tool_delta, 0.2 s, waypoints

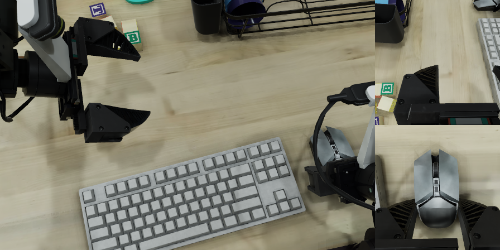R 263 641 157, -9 91 41, 98 0 20, 60. L -75 499 250, 85 50 17, 20 -1 -98, 93. Camera 660, 0 94 34, 100 0 0

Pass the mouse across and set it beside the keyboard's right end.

R502499499500501500459 L498500501500500500501
